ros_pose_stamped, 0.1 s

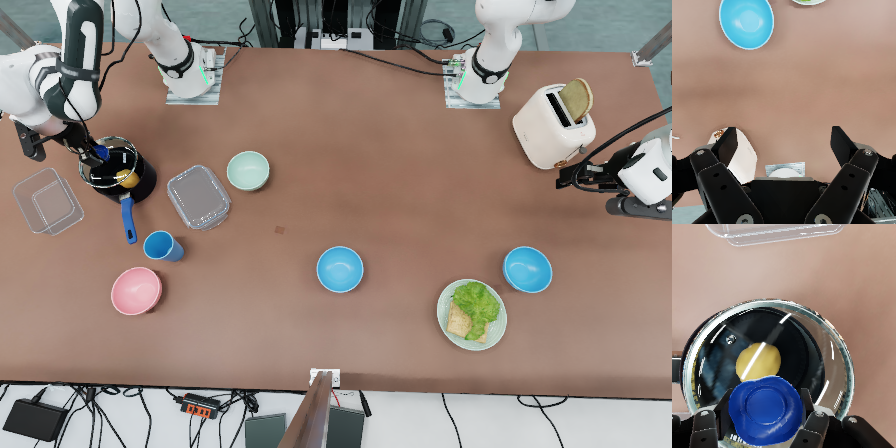R 374 -676 154, -4 -2 -100, -87 -50 4, 58. L 565 525 399, -17 -6 -98, -5 -100 7, 89. Camera 868 35 1036, -32 -1 -95, -2 100 0
right_pose: {position: {x: 0.3742, y: -0.6765, z: 0.1539}, orientation: {x: 0.865, y: -0.502, z: -0.011, w: 0.018}}
right_gripper: {position: 0.0581}
left_pose: {position: {x: 0.5651, y: 0.5247, z: 0.3989}, orientation: {x: 0.995, y: -0.029, z: -0.085, w: 0.034}}
left_gripper: {position: 0.0886}

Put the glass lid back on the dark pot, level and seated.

right_pose: {position: {x: 0.3828, y: -0.6731, z: 0.1429}, orientation: {x: 0.866, y: -0.497, z: -0.010, w: 0.056}}
right_gripper: {position: 0.0170}
